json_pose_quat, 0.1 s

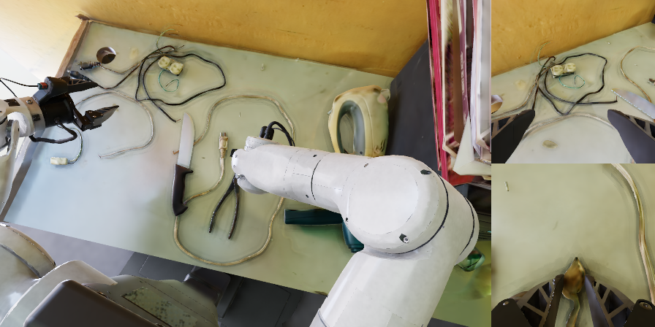R 398 -1 15, 31 11 -94, 18 -98 -6, 24. L 352 408 132, 73 -31 -61, -38 -93 1, 82. Camera 174 -69 842, 24 11 -97, 42 -91 0
{"right": {"position": [0.398, -0.001, 0.015], "rotation": [0.043, -0.982, -0.083, -0.163], "gripper": 0.024}, "left": {"position": [0.352, 0.408, 0.132], "rotation": [0.091, 0.881, -0.169, 0.433], "gripper": 0.082}}

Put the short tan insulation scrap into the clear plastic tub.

{"right": {"position": [0.398, -0.003, 0.056], "rotation": [0.041, -0.983, -0.083, -0.161], "gripper": 0.000}}
